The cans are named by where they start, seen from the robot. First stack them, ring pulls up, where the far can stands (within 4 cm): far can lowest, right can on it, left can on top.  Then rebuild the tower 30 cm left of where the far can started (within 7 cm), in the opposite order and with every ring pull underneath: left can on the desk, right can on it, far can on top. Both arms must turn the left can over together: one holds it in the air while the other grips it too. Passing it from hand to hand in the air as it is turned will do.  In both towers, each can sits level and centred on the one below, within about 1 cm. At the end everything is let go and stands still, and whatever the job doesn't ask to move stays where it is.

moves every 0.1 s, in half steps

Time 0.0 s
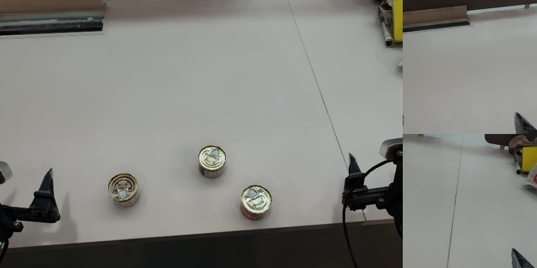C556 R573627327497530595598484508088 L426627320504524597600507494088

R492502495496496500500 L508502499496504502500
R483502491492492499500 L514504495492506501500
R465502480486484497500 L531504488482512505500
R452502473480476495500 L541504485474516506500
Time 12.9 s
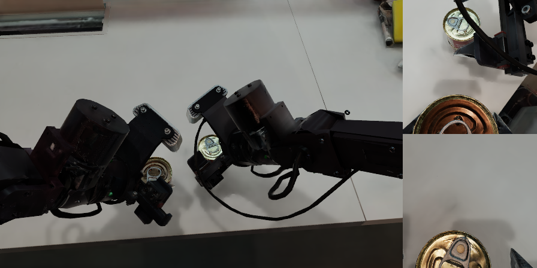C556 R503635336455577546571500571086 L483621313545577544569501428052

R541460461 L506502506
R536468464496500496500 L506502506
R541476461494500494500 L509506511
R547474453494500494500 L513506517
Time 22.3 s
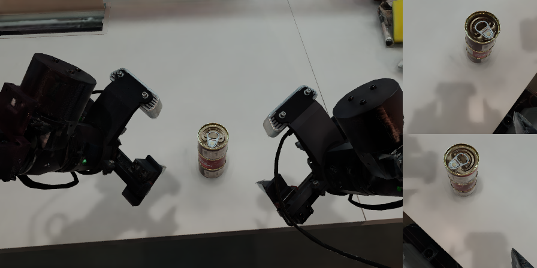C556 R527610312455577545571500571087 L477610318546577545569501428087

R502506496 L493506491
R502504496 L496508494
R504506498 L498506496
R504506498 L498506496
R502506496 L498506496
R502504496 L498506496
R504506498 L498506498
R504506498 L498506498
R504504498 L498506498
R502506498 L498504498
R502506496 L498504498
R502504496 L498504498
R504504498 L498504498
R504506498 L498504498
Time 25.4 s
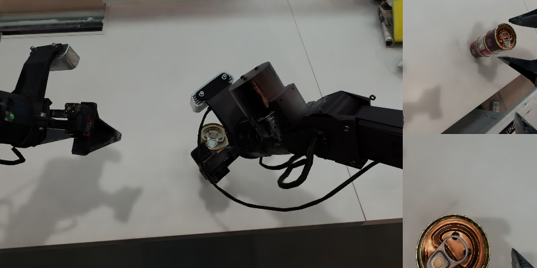C556 R505627334457579544571499570087 L462604321556576533582456463087

R483520515 L495482520472476472500
R491508507500498500489 L495482520472476472500
R496506504500498500489 L495484520470474472500
R498502500500498500460 L493484520470474472500
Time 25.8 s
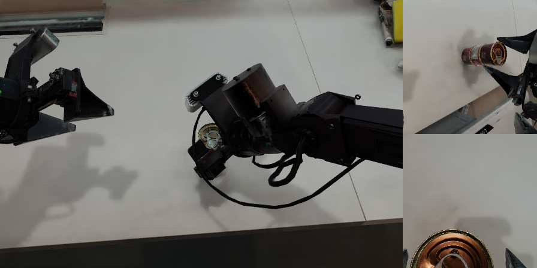C556 R503630336457578545571500570071 L460601326564571530576437488087

R500504500500498500463 L493482520470476472500
R500504498500498500477 L495482520470476472500
R500502498500498500489 L495482520470476472500
R502504500500498500489 L495482522470474472500
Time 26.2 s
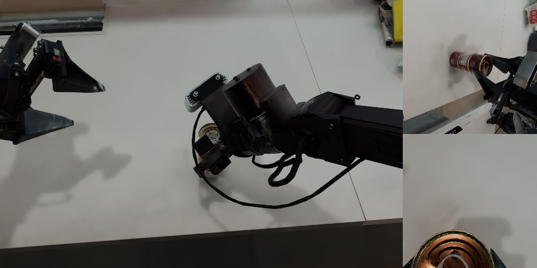C556 R503630336457578545571500570052 L458599331570566528565425513087

R502504500500498500489 L493480522470474474500
L493480522470474472500
L493482522470474472500
R502488498 L495482522470476472500
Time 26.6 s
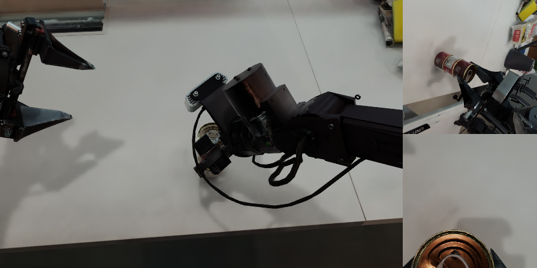C556 R503630336456578545571500570052 L456597335575560529549421538087

R502470498 L494480524472476472500
R488450505497500512490 L492478524472474472500
R473436514496500526490 L492478524472474472500
R461444517495502538490 L492478524472474472500
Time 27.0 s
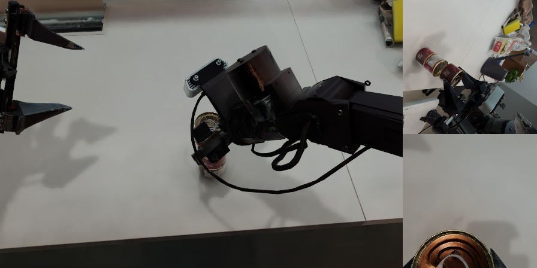C556 R500623338450575543571507570052 L454594340579553532528424558087

R455456519495502544490 L492480524470474472500
R450460523495502548490 L492480526470474472500
R450466523495502548490 L492480526472474470500
R452466523495502548490 L492478526472476472500
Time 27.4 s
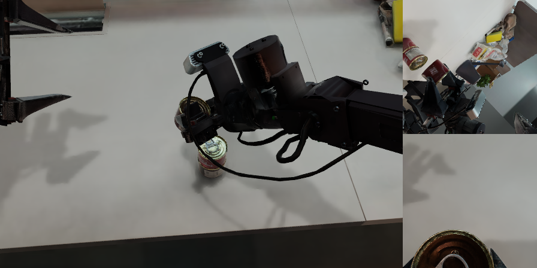C556 R494618342435563543569525568053 L452592344580547536508432573087

R450462523495502550490 L492480524472476472500
R450458523495502550490 L495484518477482478500
R450458523497502550490 L497486512485488483500
R452458521497502550490 L500492504493494489500
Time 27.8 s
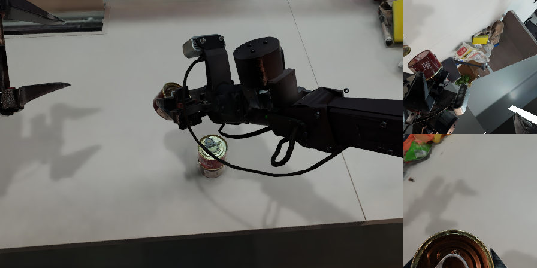C556 R484613347420541543559549564053 L450589348581542540490443581087

R454456521497502550490 L502494502496498494500
R454454523497502550490 L502496500
R454452523497502550490 L504494498
R456454521497502550490 L504494498
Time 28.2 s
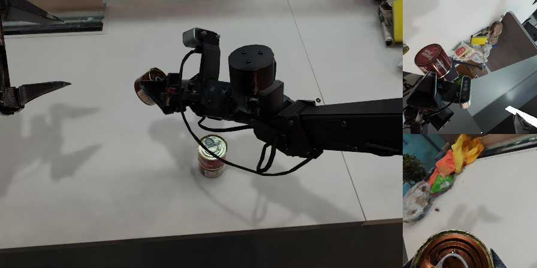C556 R477610352413520545546566560053 L450590348581542540488444582087

R455450519499500550490 L502494498
R457444519499500550490 L502494498
R463446518499502544490 L504494498
R475454514500502534490 L504494498
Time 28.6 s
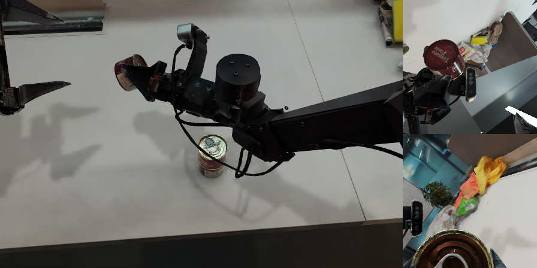C556 R469605356411499546528577557053 L450590348581542540488444582087

R481462511502502530490 L504494498
R483466511502502526490 L502494498
R483468507501502522490 L504494498
R488468505501502520490 L502494498
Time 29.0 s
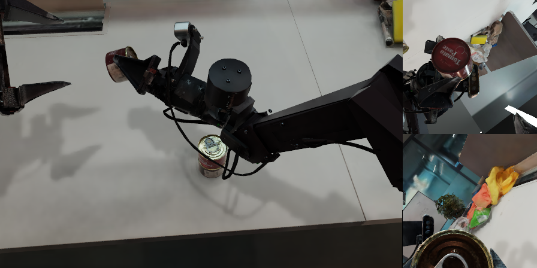C556 R466602358412488547519581556053 L450589348582542540488444582087

R489470507503502520490 L502496498
R489474507501502518490 L502496498
R490474505501502518490 L502494498
R492476503503500516490 L502494498
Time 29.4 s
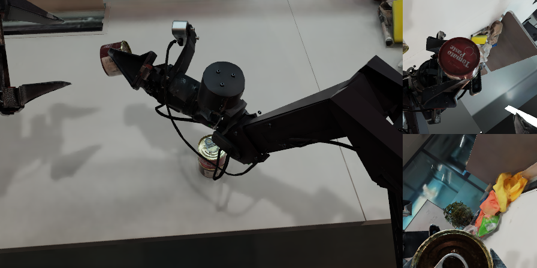C556 R464601359414482548513583555053 L450589348582542540488444582087

R496478502503500510490 L502496498
R500482500502500506490 L502496498
R500482498 L502494498
R500484498 L502494498
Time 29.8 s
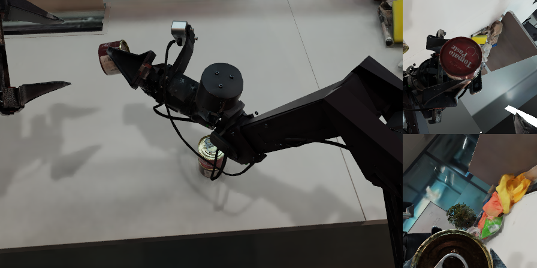C556 R463601359414480548511583555053 L450589348582542540488444582087

R500482498 L502496498
R500482498 L502496498
R500484498 L502496498
R500484498 L502494498
R502482498 L502494498
R502482498 L502496500
R500484498 L502496500
R500484498 L502496500
R500482498 L502496500
R500482498 L510506507
R500484498 L517516515
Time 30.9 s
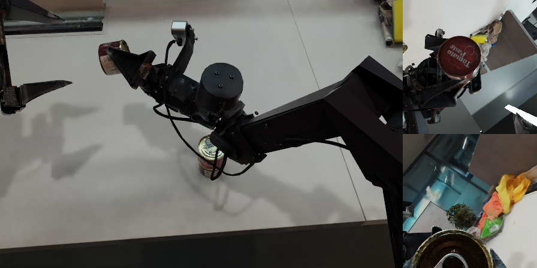C556 R463601359414480548511583555053 L450589348582541540488444582087

R500484498 L528534528
R500482498 L536546538
R500482498 L532542538
R500484498 L538536537
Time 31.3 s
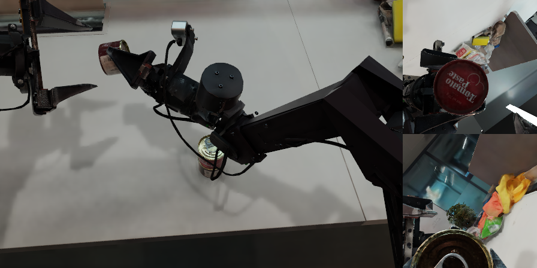C556 R463601359414480548511583555053 L458597354583541539489445583087

R502482498 L546532535
R500482498 L538524529
R500484498 L525516522
R500482498 L509508515
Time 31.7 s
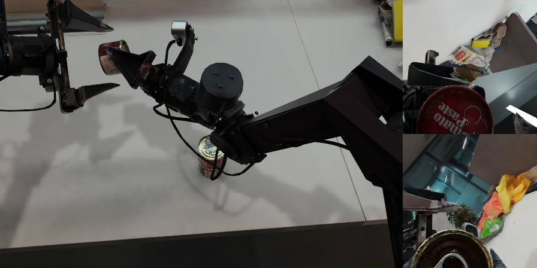C556 R463601359414480548511583555053 L465602358583541539489444582087

R502482498 L505506508
R502484498 L500502504500498502460
R500484498 L500502502500498502460
R500482498 L500502502500498502467
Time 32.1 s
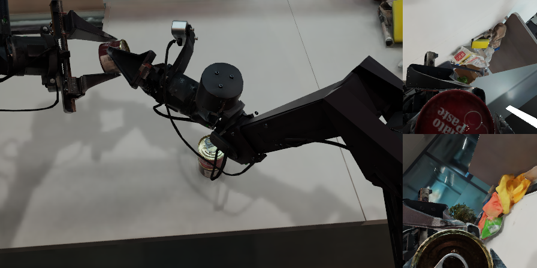C556 R464600360415480548511583555053 L465602359582541539489444582053

R500482498 L500502502500498502486
R500484498 L498502504500498502489
R500484496 L498502504502498502489
R500484498 L498502504500498502489
R500484498504500504514
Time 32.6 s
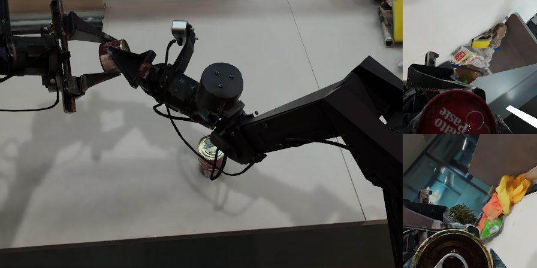C556 R464600360415480548511583555053 L465602359583541539489445582052

R500484498504500504513
R500484496504500504509
R500490498
R500490498
R500490498
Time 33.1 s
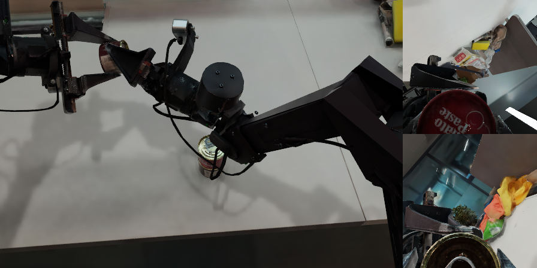C556 R464599360415478548510583555064 L465603359582542539489445583052

R516488499502500502524 L482500499
R532486500502500502524 L466504498
R553492490503498490513 L459514483507504513490
R569496483503498480500 L468520468510512525490
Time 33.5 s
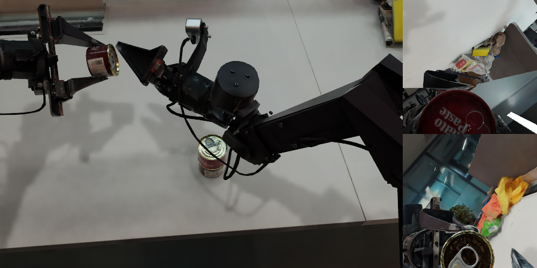C556 R471599359414481548513582556087 L459605358579546540491443582052

R545498483503498482500 L484514471509512521490
R532514476504496474500 L486516471510512527490
R532530466505494462500 L484522467512514533490
R539532461507494456500 L483528459513514539490
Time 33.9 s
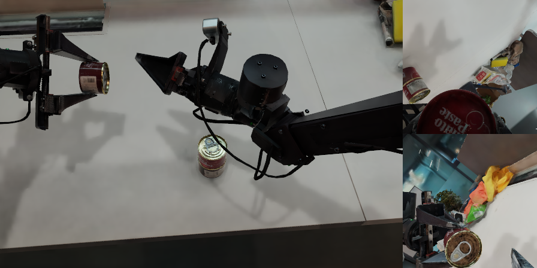C556 R479600354411495546526577558087 L455609352572558538508438578052

R543532463507496454500 L483530457513516541490
R543540461505496452500 L481532457513516543490
R543540459505496452500 L481534457513516543490
R543542459505496452500 L481534457513514541490
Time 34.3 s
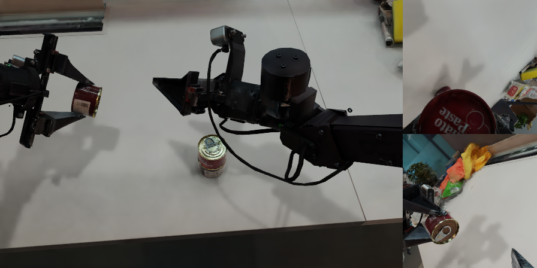C556 R487605347412518544544565562087 L452615345557573538532438571052

R545542461505496452500 L481534459513514541490
R549544463505496452500 L479534460511514543490
R549544461505498452500 L479534460511514543490
R549544461503498452500 L477536460511514543490
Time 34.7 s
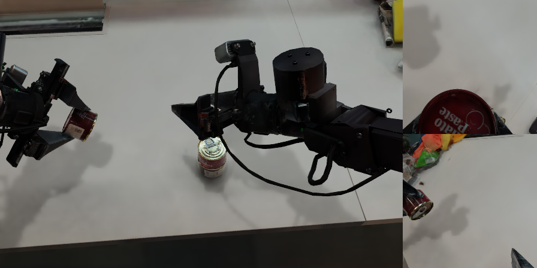C556 R496611340419540543559548565087 L448621337540583540554444563052

R549542461503496452500 L476534462513514543490
R549540459503496452500 L476532464513514543490
R549534461505496452500 L476530466515514543490
R549534461507496452500 L476532468515512543490
